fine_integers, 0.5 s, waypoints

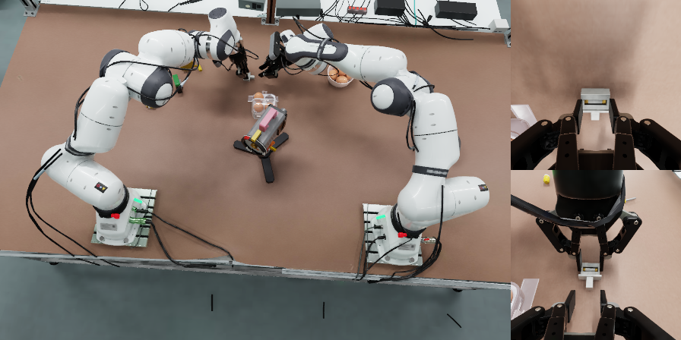R 641 26 52, 0 69 -72, 100 -1 0, 36. L 643 96 28, 0 -28 -96, 100 -1 0, 36. Camera -302 10 1276, 36 1 -93, 6 -100 1
64136,2567,5237,-17829,-17696,-7138,3631,64261,9642,2840,20832,20594,-2907,3550

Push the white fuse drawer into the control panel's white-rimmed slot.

64141,2566,5246,-17820,-17703,-7127,3645,64196,9961,3790,20832,20622,-2942,46
